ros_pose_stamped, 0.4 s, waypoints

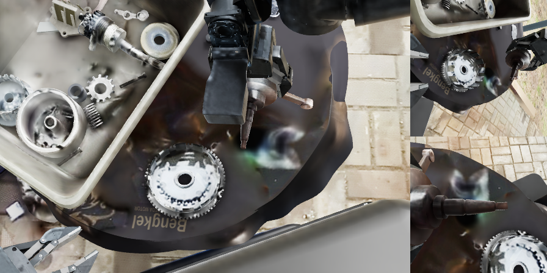R 351 -120 82, -27 -15 -95, 41 87 -26, 75. L 200 184 132, 26 -72 -64, -94 -34 0, 32. Camera 157 22 797, 20 -7 -98, -31 -95 0
right_pose: {position: {x: 0.3513, y: -0.1202, z: 0.0820}, orientation: {x: -0.227, y: -0.961, z: 0.106, w: 0.118}}
right_gripper: {position: 0.0747}
left_pose: {position: {x: 0.2005, y: 0.1844, z: 0.1323}, orientation: {x: 0.742, y: -0.520, z: 0.347, w: 0.244}}
left_gripper: {position: 0.0317}

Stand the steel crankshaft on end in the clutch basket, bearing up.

right_pose: {position: {x: 0.3542, y: -0.1163, z: 0.0878}, orientation: {x: -0.225, y: -0.962, z: 0.100, w: 0.115}}
right_gripper: {position: 0.0335}
left_pose: {position: {x: 0.2005, y: 0.1844, z: 0.1323}, orientation: {x: 0.742, y: -0.519, z: 0.347, w: 0.244}}
left_gripper: {position: 0.0319}
